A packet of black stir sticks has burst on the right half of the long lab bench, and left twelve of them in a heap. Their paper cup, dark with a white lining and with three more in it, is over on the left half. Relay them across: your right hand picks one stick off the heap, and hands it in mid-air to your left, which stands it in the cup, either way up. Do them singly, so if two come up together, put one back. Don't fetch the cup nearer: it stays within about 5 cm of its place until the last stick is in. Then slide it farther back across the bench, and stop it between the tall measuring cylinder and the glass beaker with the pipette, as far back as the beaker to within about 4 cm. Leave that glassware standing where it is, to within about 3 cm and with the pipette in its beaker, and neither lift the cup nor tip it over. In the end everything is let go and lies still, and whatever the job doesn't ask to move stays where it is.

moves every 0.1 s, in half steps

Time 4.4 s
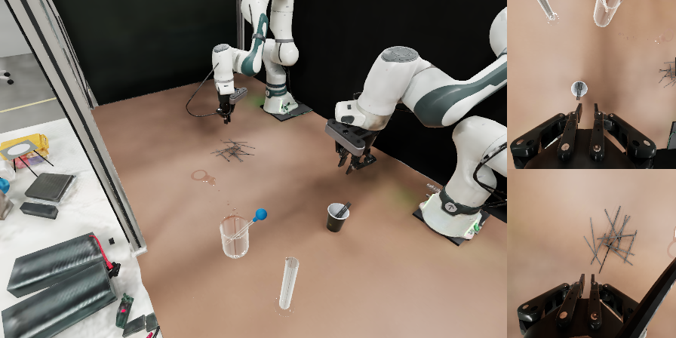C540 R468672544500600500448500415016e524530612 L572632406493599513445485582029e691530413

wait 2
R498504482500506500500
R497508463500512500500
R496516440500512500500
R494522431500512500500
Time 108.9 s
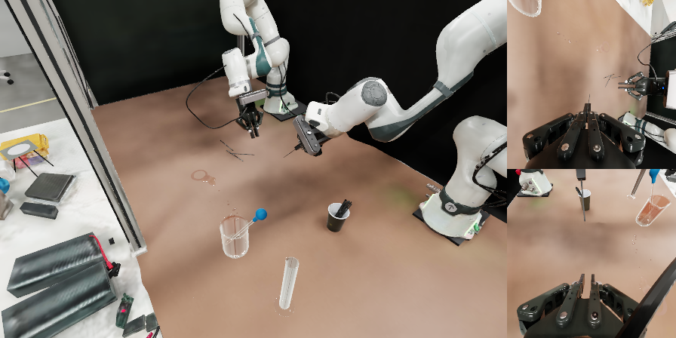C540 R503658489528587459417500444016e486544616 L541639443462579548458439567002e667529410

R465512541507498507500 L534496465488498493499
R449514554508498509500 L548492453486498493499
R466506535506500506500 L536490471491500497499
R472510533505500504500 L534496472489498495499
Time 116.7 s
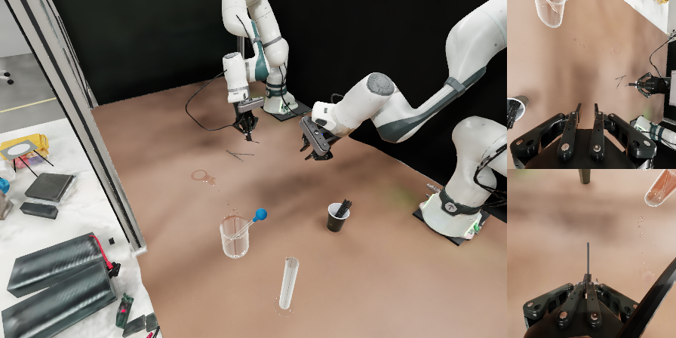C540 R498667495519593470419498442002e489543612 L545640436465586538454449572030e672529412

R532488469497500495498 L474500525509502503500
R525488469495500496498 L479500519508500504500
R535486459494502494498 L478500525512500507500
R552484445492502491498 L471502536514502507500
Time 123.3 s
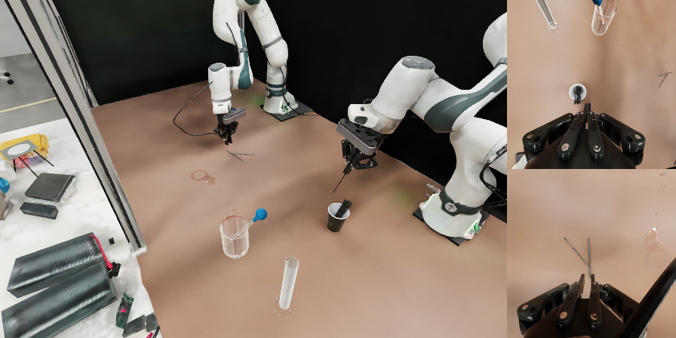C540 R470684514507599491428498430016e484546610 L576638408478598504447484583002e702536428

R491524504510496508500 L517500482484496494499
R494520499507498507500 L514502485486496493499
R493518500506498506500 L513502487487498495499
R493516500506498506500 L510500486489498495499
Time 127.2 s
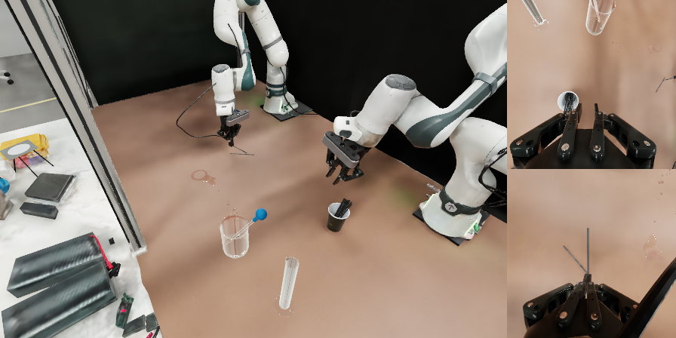C540 R476682508508599488428497431003e484547608 L565646411475596512447476581030e687531420

R551454468490504492498 L464472544519504507500
R550462466490504492498 L464480539517502508500
R530476484494502494498 L480488523511500505500
R532478483497502495498 L478488525511502505500
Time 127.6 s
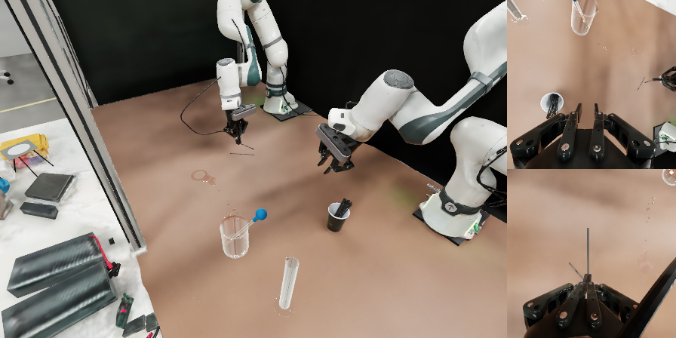C540 R484676502512598482426496433003e487545609 L559642418471593521449466579030e685530418

R540474473493504493498 L472486533513502505500
R557466459490504492498 L459480547520502508500
R533482480495502496498 L475490524511502505500
R530486480497502495498 L477494523511502505500
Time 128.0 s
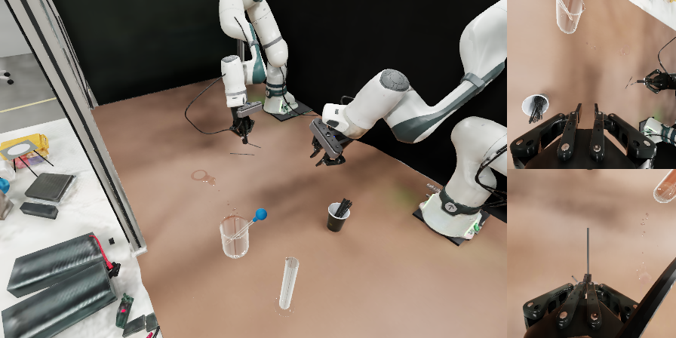C540 R492671495515596476424496435003e487545609 L553638425468589531452456576030e681529415

R542480469493504493498 L470490535513500505500
R559472455489504491498 L458488548517502508500
R533484478495502496498 L474496525511502505500
R529488478497502495498 L477500520511502505500
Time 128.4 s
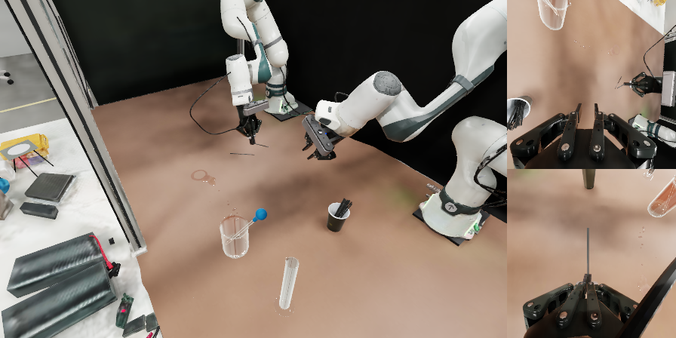C540 R501667488519594471423496437003e487545607 L547636432465585539455448572030e676529412

R538482467493504493498 L476498528514500507500
R557476452489504491498 L468498541517502508500
R555478456489504491498 L466502535520502508500
R546480457490504490498 L470502530521502510500
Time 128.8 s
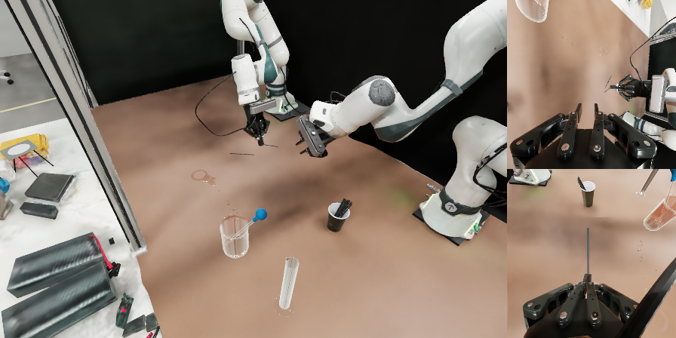C540 R511662479524590463420497440003e487546604 L541636439461577550458437565030e670529410

R532486469492504491498 L479504522516502509500
R525490473492504491498 L485508520514502507500
R523490477492504491498 L483504518517500508500
R524492479492502491498 L484508516517500508500
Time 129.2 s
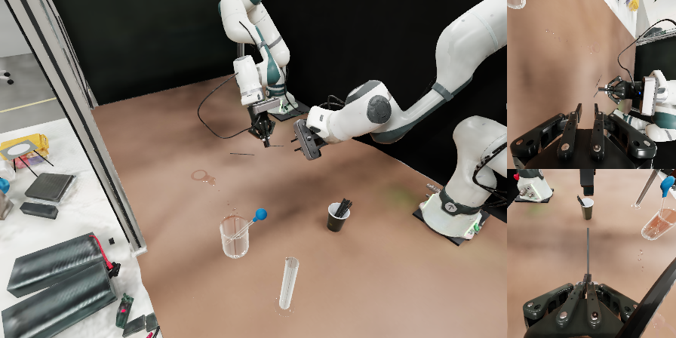C540 R516660474528586458419498442003e485549601 L538636443458570558462428558030e666530408

R517492482493502493498 L489510512514502507500
R512492485493504493498 L490506514514502507500
R511494488493504493498 L491508508513500505500
R510494490494502494498 L492508506511500505500
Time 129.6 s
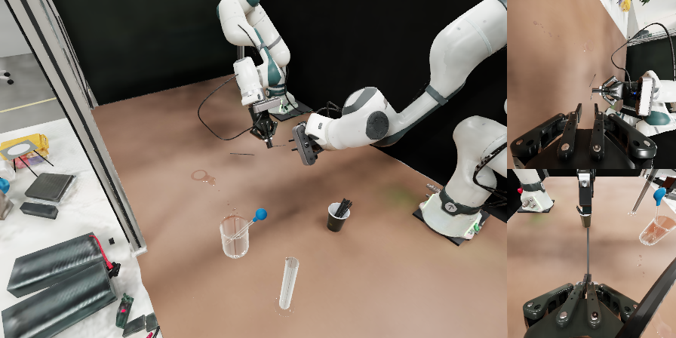C540 R519659470532582452417499444003e483551600 L536637446456561565466421551030e662530407

R510496490495500496498 L494506506
R508494490497500495498 L493508504
R509494489497502495498 L494512506
R506496494 L493510504
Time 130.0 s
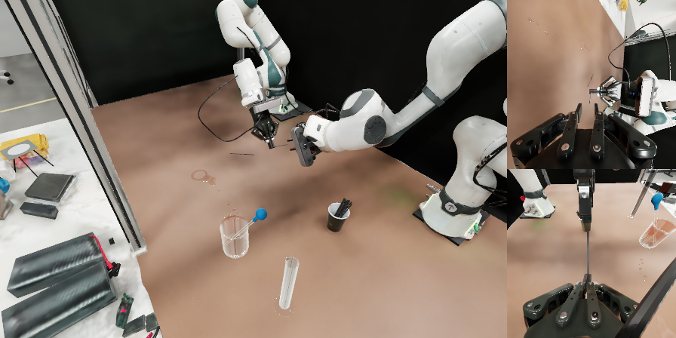C540 R521658468534579449417501445003e481553599 L535638448455559567467419549030e660531406

R503498498 L497506502
L499504498
L501504497
L501504497
L501504497
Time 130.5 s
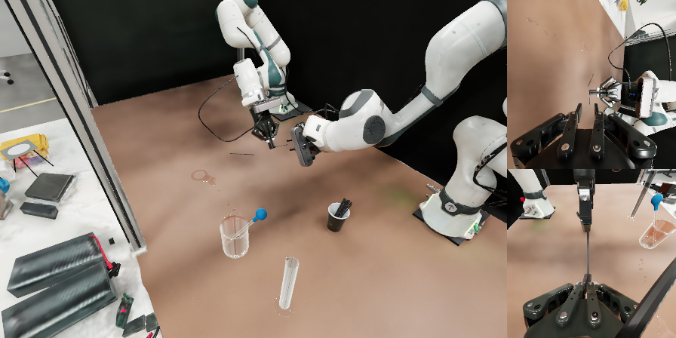C540 R521658468534579449416501445003e481553599 L535638448455559567467419549030e659531406

L500504500
hold
hold
hold
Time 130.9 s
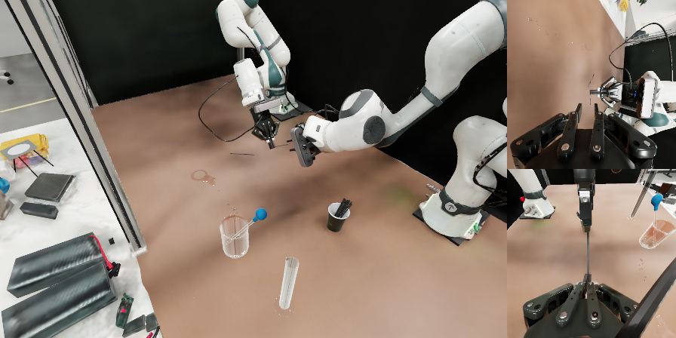C540 R521658468534579449417501445003e481553599 L535639448455559567467419549030e658531406

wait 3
L489508512500500500492
L478518525500502500492
L474524530500502500486
L479520522500500500492
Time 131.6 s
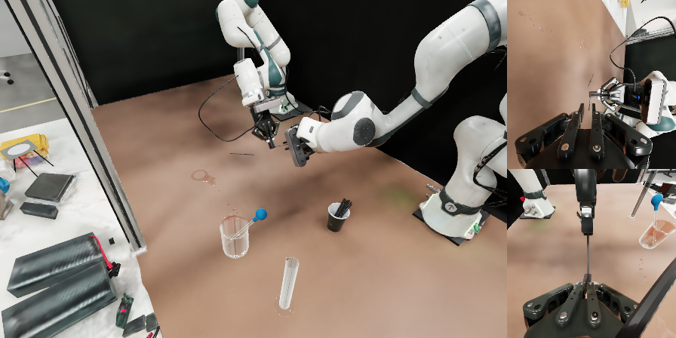C540 R521658468534579449417501445003e481552599 L531642452456559568468419549017e653532405

L491508511500498500488
L496502508500500500494
L499500503500500500487
L498502501500500500492
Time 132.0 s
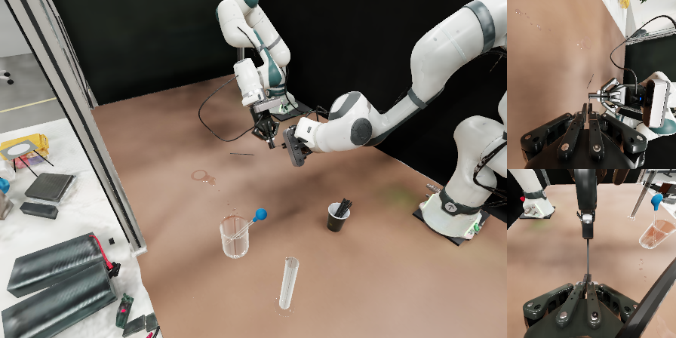C540 R521658468534579449417501445003e481552599 L530643453456559567467419549005e651533405

R500500500500500500514 L500502500500500500493
R500500500500500500514
R488498515498500501512 L510492486496500498500
R478494532499498503500 L520480472492500496500
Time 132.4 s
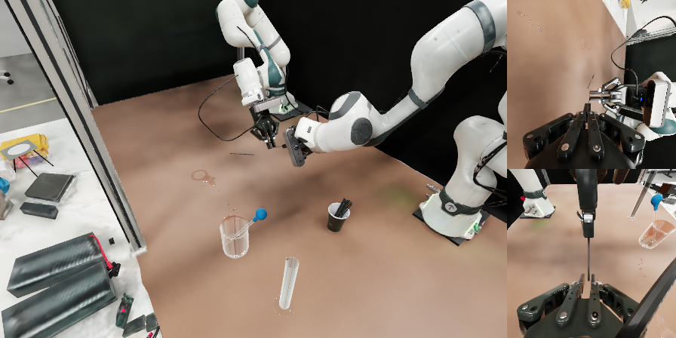C540 R520657470534579449417500445016e481552601 L531642452456560566467420551002e653533406

R462498550502490511500 L539472457483498492499
R456502556508482519500 L550474452478498489499
R470502537506486515500 L538486467482498491499
R470506535505488514500 L537490465486498493499
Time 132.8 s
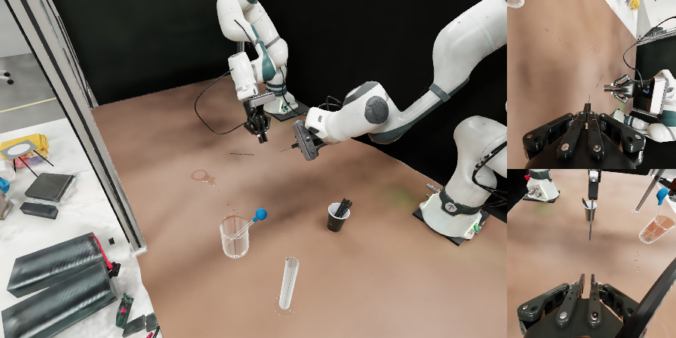C540 R512657479530584455422494437016e481549609 L538638444458570558462429559002e664530408

R466514542505484514500 L543496456484498491499
R454516550507486514500 L553490450482498491499
R454516546506484515500 L555488453482498491499
R458524545507482517500 L554496451482498491498
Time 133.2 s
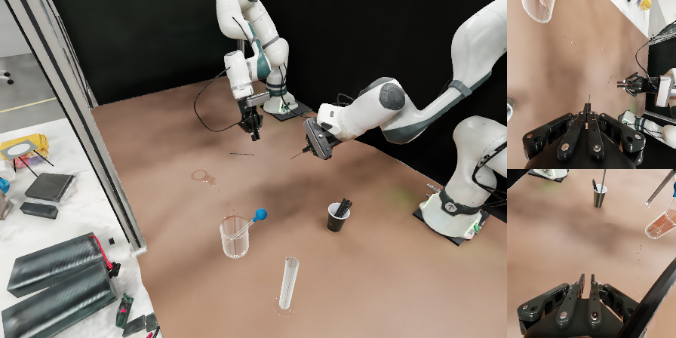C540 R503662489525589463432489427016e482548615 L548636434461579547458439567002e677529411

R459524542507484514500 L552500452482498491499
R458528541506484513500 L553496454482498491499
R458532541507482514500 L555500453479498490498
R460534537507484514500 L553502454482498491498
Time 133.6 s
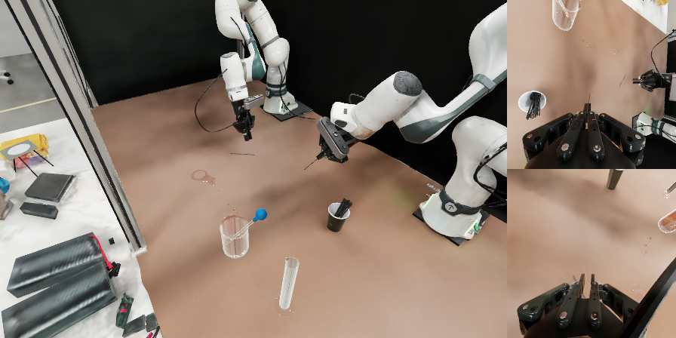C540 R495668498520593471444487419016e482547617 L558636424466587535454452574002e688530415

R460538534507484514500 L553502454482498491498
R459544532507482514500 L557506452479498490498
R466542528508484512500 L550504456480496492498
R470540520509480513500 L545504460479496490498
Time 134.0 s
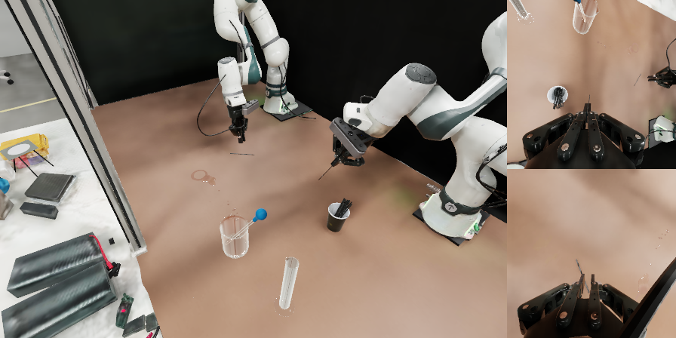C540 R487676506515597478456487411016e481548616 L568636416470593523450465579002e697533421

R475540517512478514500 L542506459478496489498
R481532511510486510500 L532504469482498491498
R485528506507484510500 L528502476483498492498
R487528506508480512500 L525506476482496491498
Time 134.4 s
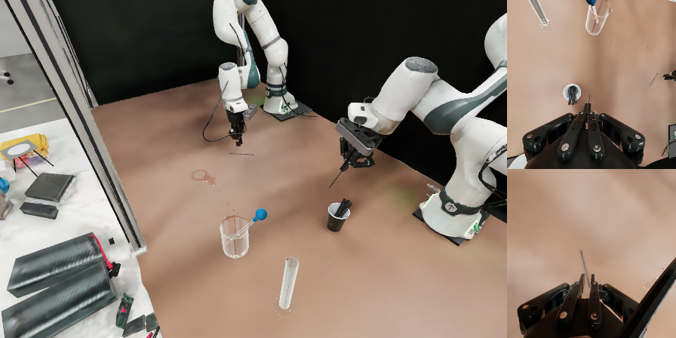C540 R484682508510598486468490406016e481549613 L573637411475596512448476582002e701535425

R489528505510484510500 L524506474482496491498
R493522497508484509500 L518502480483498492498
R492520498510484508500 L517502482483498492498
R494520499510486508500 L515502483484496494498
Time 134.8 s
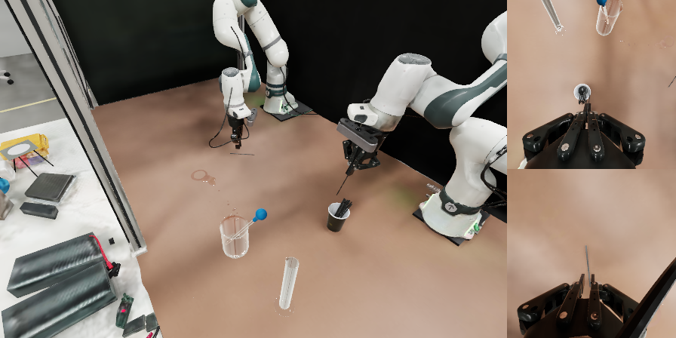C540 R483687510504600495482496402016e481550607 L577638406481598498446491584002e703537430

R493514497506488506500 L510502486487496495498
R496514498504490507500 L510502486489498495498
R494516499505490504500 L512502485489498495498
R498518497505492504500 L512500485489498495498
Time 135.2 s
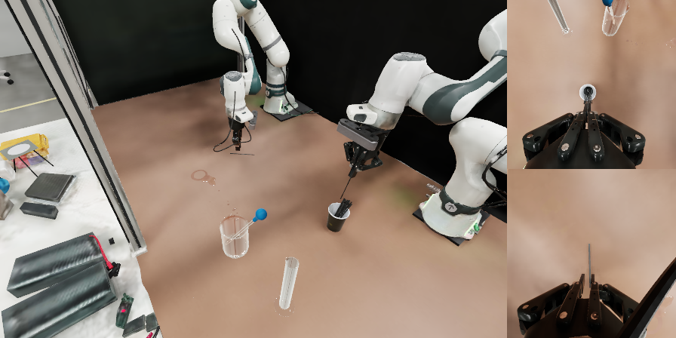C540 R482689510501600499490499401016e480551604 L579638404484598491445498584002e703538432

R497510495 L509502492492498496498
R496504498 L504502495
L501500494
L502500496
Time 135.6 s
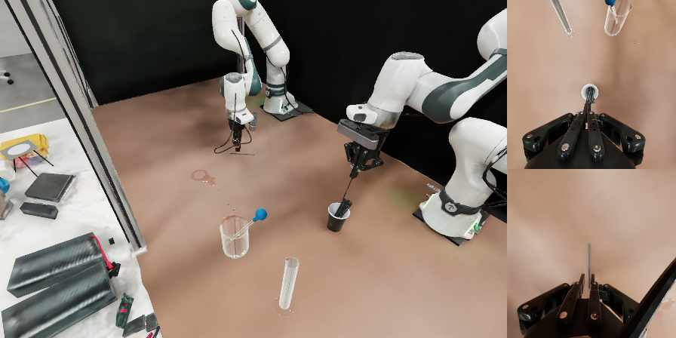C540 R482690510501600500491500400016e480552603 L580638403485598489445500583002e703538433

hold
hold
hold
hold
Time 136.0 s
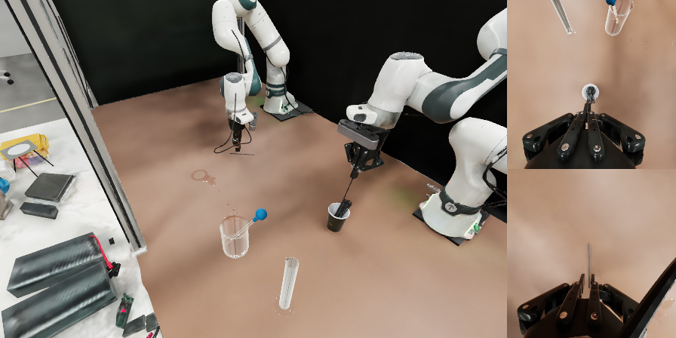C540 R482690510500600500491500400016e480553603 L580638403485598489444501583002e702538433

hold
R499516498 L496524498
R499530498500498500500 L492550496497500499499
R501530497 L487572492
R501518497 L486574490
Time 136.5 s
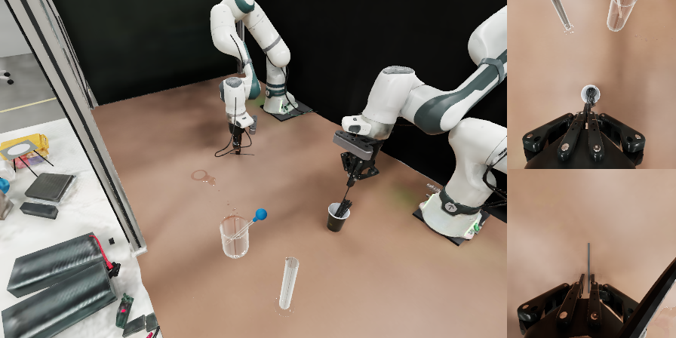C540 R482695510501600500491500400016e478555601 L579648402486598488444502583002e695536431

R499506498 L489560491
R500506500 L489562491
R499506498 L489564491
R499504498 L491550494
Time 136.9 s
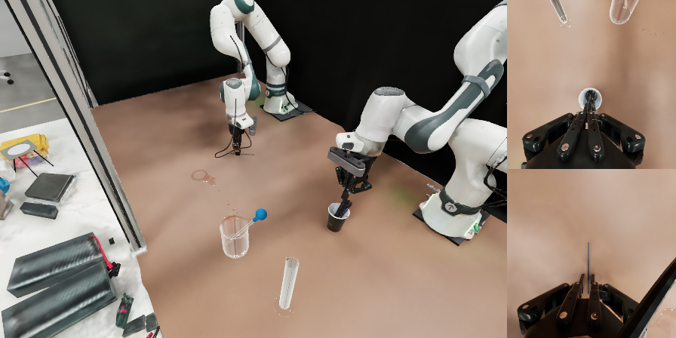C540 R482696510500600500491500400016e477556601 L577661401486598488444502583002e684532427

R499504498 L492534496
R500504500 L495524496
R502504499 L496522498
L498516497
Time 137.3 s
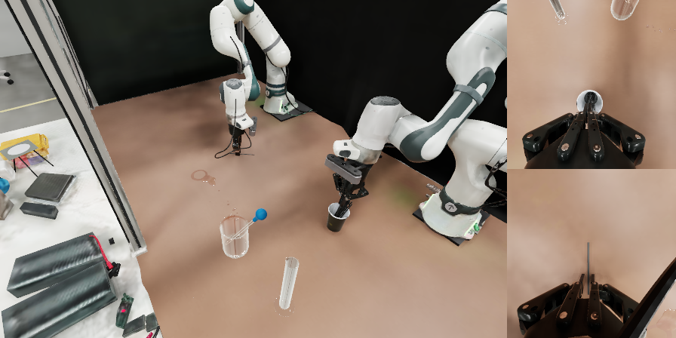C540 R482697510500600500491500400016e477556600 L576666400486598488444502583002e678531424

R502502499 L499504498500500500514
L501500502500500500512
R500502500500500500484 L498488501500500500510
R500502500500500500484 L498476501
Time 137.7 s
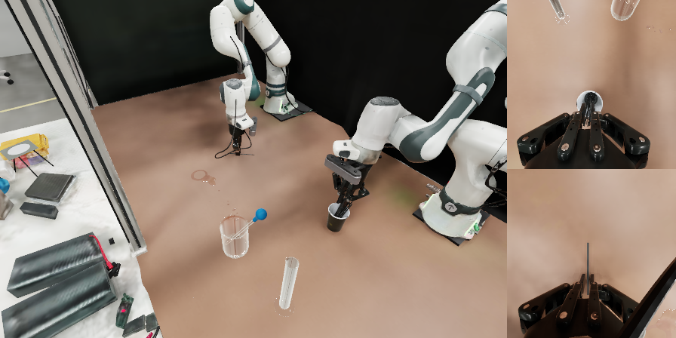C540 R482697509500600500491500400009e477556600 L575665400486598488444502583014e678531423

R500492500500500500486 L491458511507500503500
R501480502 L487450521514502507500
R505458497494512494500 L474444537524504510516
R511442495488524489500 L465442548528504510516
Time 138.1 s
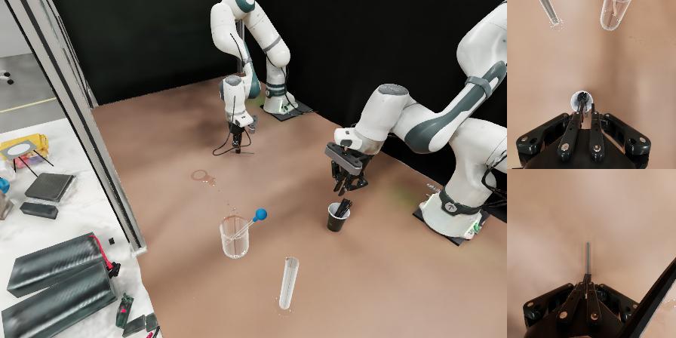C540 R482691508503600496485497401002e478554602 L571654405480598499445490583022e684531423

R521440488485524488500 L457452554526504509513
R530446484488520489498 L457464551522502507500
R533450478490518490498 L462476547519502507500
R534452472493518490498 L459476547520502508500
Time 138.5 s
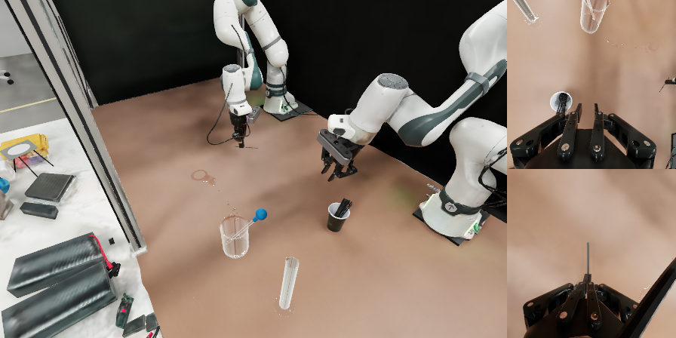C540 R488681503509599486469490405002e481549608 L562647415475596514448474581030e683530419

R539454469490518490498 L459476547518502509500
R547454463490518490498 L457480551518504509500
R525472483496510493498 L474488530511502505500
R525478480496510493498 L474492530512502504500
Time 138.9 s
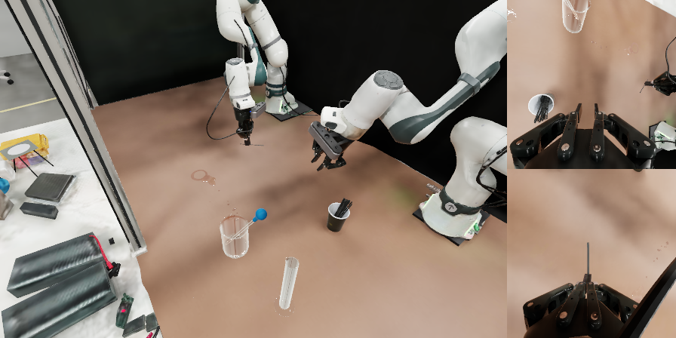C540 R495674497513597480460487409002e483548609 L555643423471593524450464579030e680530416

R536474468493514490498 L468490539516502506500
R551464454491518487498 L453486556520502508500
R529478475497510492498 L471494529511500505500
R525482473496510493498 L474496530511502505500
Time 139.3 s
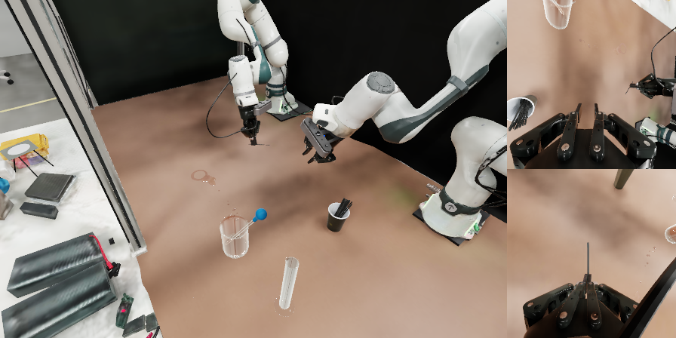C540 R502668490517595474450486415002e484548607 L548641431468589533452454575030e674529413

R535478466495514489498 L466494540516502509500
R553470450491516487498 L454496553521502510500
R548472450492520484498 L456504549521502510500
R542476455492522484498 L461502546521502510500
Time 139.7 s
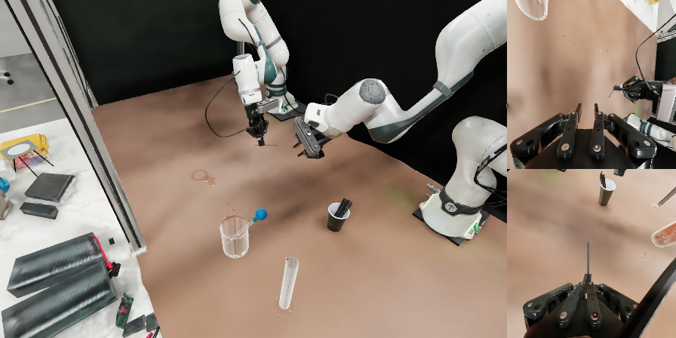C540 R512663480523591465436487424002e484548604 L540640442463580546457441568030e666530410

R530486470494514487498 L472502533517502508500
R524486472495514486498 L478506525517502508500
R521486471493518483498 L479506522518502509500
R521490474493514486498 L480506523518502509500
